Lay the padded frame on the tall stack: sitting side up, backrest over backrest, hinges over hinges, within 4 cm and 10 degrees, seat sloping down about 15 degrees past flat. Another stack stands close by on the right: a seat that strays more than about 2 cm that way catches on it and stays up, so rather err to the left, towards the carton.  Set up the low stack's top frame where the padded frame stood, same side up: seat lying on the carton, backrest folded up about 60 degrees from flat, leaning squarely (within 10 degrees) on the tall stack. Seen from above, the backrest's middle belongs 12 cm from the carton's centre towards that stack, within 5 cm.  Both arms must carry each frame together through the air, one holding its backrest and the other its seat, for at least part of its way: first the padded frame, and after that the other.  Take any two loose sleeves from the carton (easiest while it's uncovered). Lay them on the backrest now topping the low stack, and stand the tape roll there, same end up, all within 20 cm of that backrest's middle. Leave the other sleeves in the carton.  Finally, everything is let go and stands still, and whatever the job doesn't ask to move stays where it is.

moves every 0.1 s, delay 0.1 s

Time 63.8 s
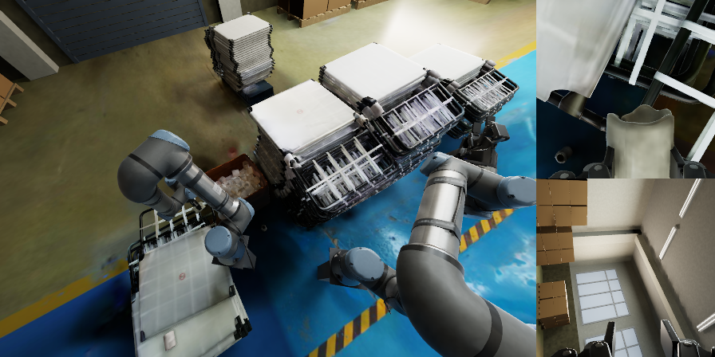C559 R670619371531468590496406467042 L355779354509599487420515559045

L463499384501480502490
L465499383501479502490
L468499383501479503490
L470499382501478503490
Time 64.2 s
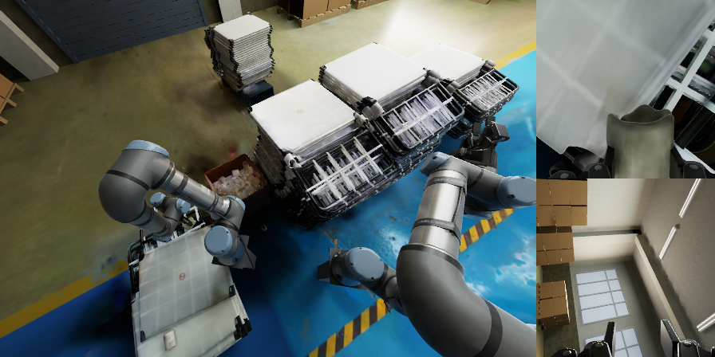C559 R670619371531468590496406467042 L347779329509599489412513546045

L474499381501478503490
L478499380501477503490
L484499379501477503490
L490499378501476503490
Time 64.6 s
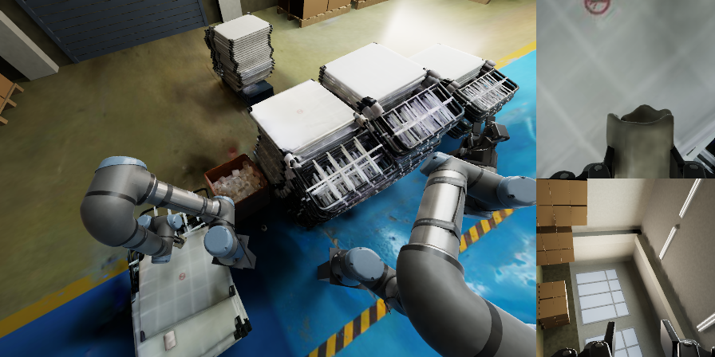C559 R670619371531468590496406467042 L339779297509599492404511527045

L498500378501476503490
L506500378501475503490
L517501380500474503490
L526500381500474503490
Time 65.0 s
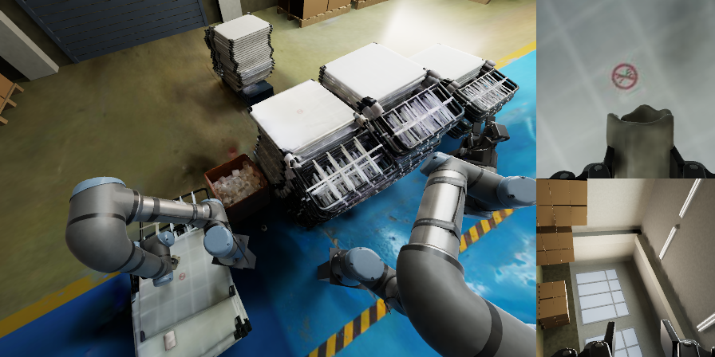C559 R670619371531468590496406467042 L339779272508600494401508509045

L538500385500474503490
L548500388499474503490
L560500395499474503490
L568501400499474503490
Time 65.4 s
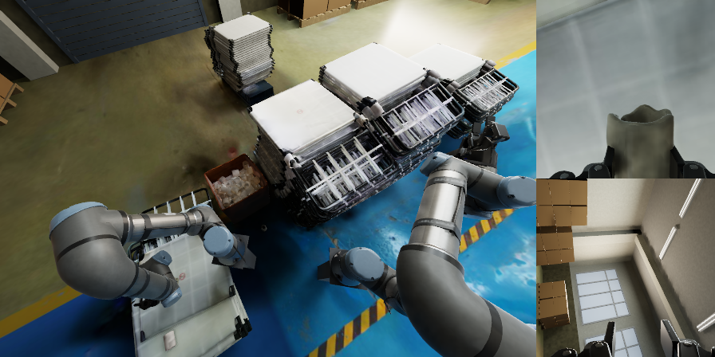C559 R670619371531468590496406467042 L348779240506600496401505485045

L575501404499474503490
L578501407499474503490
L577508413499475503490
L574515418499477503490
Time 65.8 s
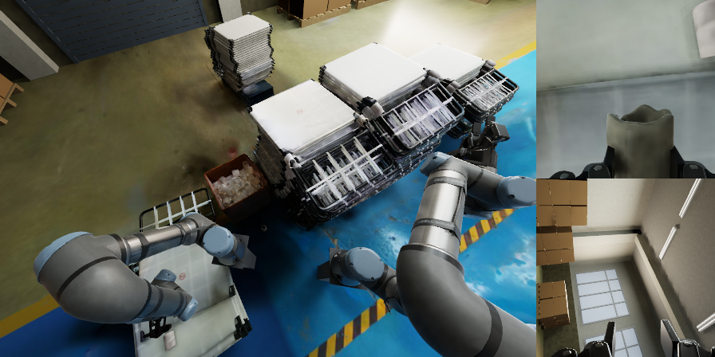C559 R670619371531468590496406467042 L366779217505600496407503463045

L558532435499482502490
L544547452499487502490
L528554470499492501490
L516556483500495501490
